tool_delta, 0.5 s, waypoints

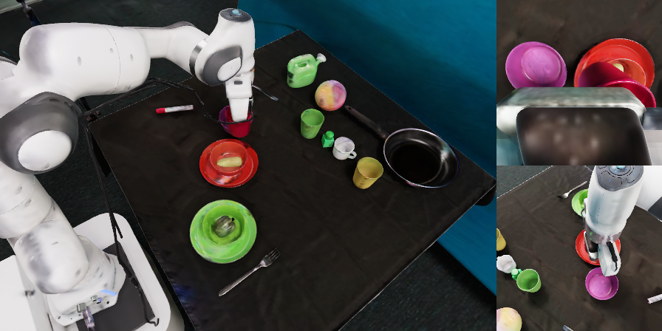R -29 679 641, 0 100 -5, 8 -5 -100, 4. Camera 860, 0 84 54, 100 0 0

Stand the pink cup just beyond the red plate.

R568483545496501500496
